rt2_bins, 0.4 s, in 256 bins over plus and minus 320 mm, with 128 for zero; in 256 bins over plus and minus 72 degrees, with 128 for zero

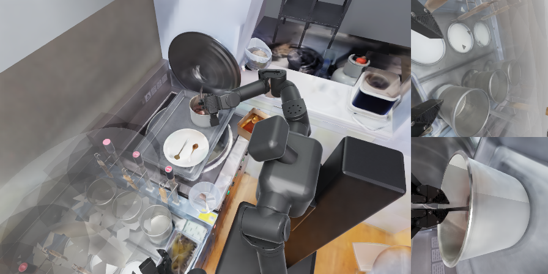R 530 -420 179, 49 -61 -62, 74 67 -8, 10. L 368 443 131, 75 -29 -59, -36 -93 -1, 108. Camera 68 511 1187, 26 -55 -80, -90 -43 0

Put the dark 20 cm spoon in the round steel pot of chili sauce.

0 128 128 123 128 128 128 255 128 128 128 128 128 128 0
